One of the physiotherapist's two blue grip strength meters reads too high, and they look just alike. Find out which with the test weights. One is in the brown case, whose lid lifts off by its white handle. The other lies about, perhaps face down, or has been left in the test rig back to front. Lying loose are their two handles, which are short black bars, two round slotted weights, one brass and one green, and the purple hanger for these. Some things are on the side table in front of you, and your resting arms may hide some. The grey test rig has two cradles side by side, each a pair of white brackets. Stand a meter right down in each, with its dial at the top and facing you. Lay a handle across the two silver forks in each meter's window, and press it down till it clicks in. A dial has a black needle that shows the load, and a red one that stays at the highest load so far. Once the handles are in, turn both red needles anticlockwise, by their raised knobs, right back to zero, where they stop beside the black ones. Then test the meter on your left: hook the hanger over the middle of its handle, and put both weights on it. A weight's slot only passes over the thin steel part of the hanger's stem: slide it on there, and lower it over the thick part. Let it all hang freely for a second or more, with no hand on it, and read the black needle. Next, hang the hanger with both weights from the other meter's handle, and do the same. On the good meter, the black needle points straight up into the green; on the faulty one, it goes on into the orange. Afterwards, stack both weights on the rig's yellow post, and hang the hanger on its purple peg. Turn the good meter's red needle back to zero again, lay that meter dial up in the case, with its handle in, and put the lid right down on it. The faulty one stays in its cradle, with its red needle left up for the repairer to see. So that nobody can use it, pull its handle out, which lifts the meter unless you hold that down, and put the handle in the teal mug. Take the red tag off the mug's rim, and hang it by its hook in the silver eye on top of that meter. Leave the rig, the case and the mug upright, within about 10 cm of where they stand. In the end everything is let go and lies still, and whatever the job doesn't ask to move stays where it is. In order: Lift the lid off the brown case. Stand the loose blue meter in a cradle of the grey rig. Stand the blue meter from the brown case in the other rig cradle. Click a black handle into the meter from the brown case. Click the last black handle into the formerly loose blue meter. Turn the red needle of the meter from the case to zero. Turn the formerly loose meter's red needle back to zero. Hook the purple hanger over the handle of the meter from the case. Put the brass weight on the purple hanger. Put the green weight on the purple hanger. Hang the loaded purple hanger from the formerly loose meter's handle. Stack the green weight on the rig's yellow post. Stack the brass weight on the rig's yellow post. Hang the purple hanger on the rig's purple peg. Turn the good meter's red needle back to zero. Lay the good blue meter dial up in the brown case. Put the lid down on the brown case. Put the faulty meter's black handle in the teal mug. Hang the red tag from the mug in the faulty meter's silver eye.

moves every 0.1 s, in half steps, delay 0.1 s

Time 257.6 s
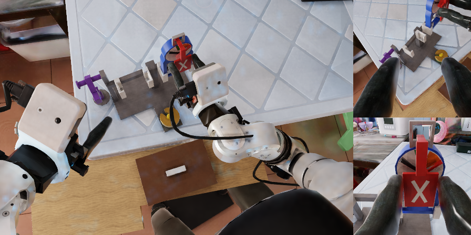C575 R501617312457513589590501543033e553636271 L468593280532563571587510452042e452584215

hold
hold
R500500500500500500514
R500500500500500500510
R500500500499500502508
hold
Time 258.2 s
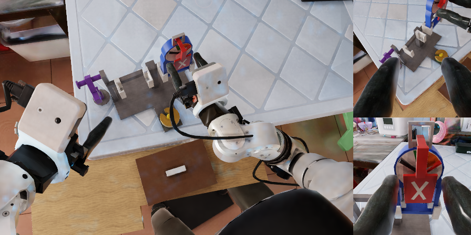C575 R501617312458513590590501543042e553637271 L468593280532563571587510452042e452584215

hold
hold
R505498489
R510496478
R519494455
R523492438
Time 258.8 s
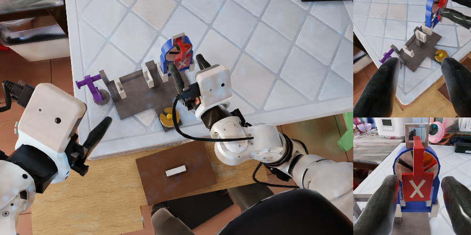C575 R502616310458513590591502542042e553637270 L468593280532563571587510452042e452584215

R516494453e487510473
R504496474
R499500490
R498500492
R495500492
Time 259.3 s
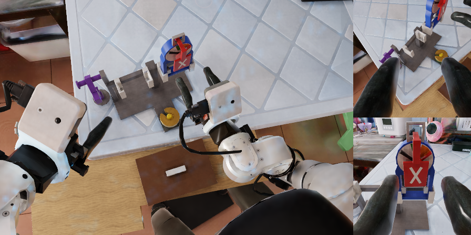C575 R505615304459513590591502541042e552638266 L468593280532563571587510452042e452584215

R495500492
R498498496
hold
hold
hold
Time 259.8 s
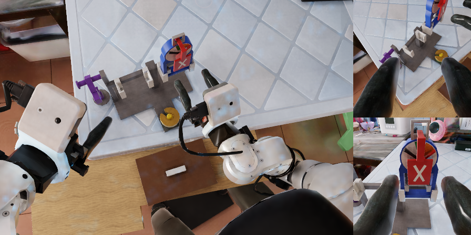C575 R504615303457514589590502543042e552638266 L468593280532563571587510452042e452584215

hold
hold
hold
hold
hold
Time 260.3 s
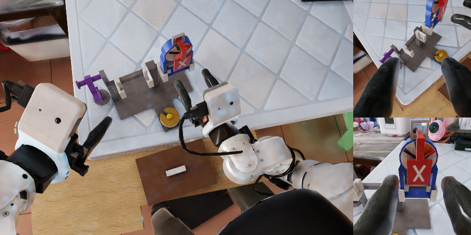C575 R505615303457514589590502543042e552638266 L468593280532563571587510452042e452584215

hold
hold
hold
hold
hold
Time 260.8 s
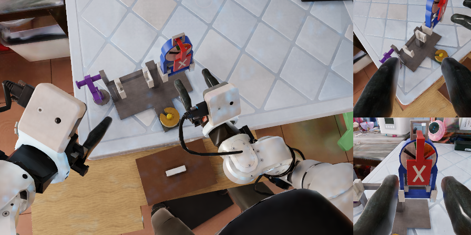C575 R505615303457514589590502543042e552638266 L468593280532563571587510452042e452584215

hold
hold
hold
hold
hold
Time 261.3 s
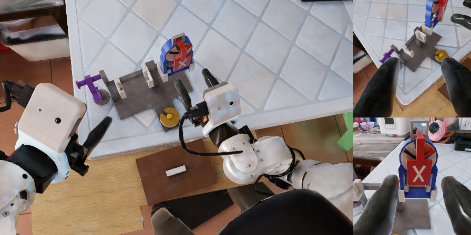C575 R505615303457514589590502543042e552638266 L468593280532563571587510452042e452584215

done
